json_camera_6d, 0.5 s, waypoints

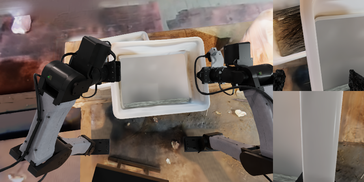R 283 -71 638, -25 -10 96, 97 -9 24, 12. L -104 -83 543, 17 -26 95, 99 5 -16, 76. Camera 856, -1 -33 -94
{"right": {"position": [0.283, -0.071, 0.638], "rotation": [-0.058, -0.991, -0.119, 0.966, -0.086, 0.245], "gripper": 0.012}, "left": {"position": [-0.104, -0.083, 0.543], "rotation": [0.002, -0.965, -0.263, 0.986, 0.046, -0.162], "gripper": 0.076}}

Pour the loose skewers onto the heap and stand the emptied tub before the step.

{"right": {"position": [0.288, -0.101, 0.622], "rotation": [0.034, -0.962, -0.272, 0.978, -0.025, 0.208], "gripper": 0.000}, "left": {"position": [-0.105, -0.095, 0.536], "rotation": [-0.045, -0.953, -0.300, 0.988, 0.001, -0.153], "gripper": 0.075}}
